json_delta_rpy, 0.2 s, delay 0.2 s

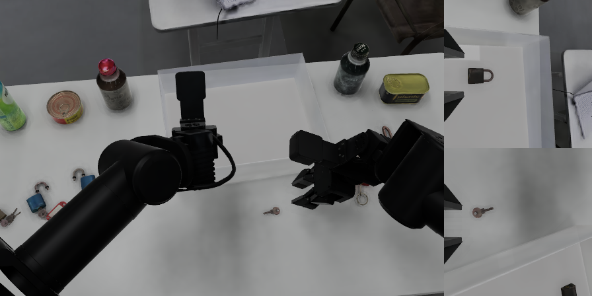R 466 -137 65, 10 46 -88, 98 -21 0, 32. L 594 59 114, 65 -2 -76, -3 -100 -1, 39. Camera 142 55 870, 48 -5 -88, -11 -99 0

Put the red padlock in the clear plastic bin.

{"right": {"position": {"x": 5.3, "y": -26.2, "z": 1.2}, "rotation": {"roll": 0.3, "pitch": -0.6, "yaw": -16.7}, "grip": 0.42}, "left": {"position": {"x": -43.8, "y": 0.6, "z": 36.1}, "rotation": {"roll": -0.7, "pitch": -2.9, "yaw": -18.1}, "grip": 0.21}}
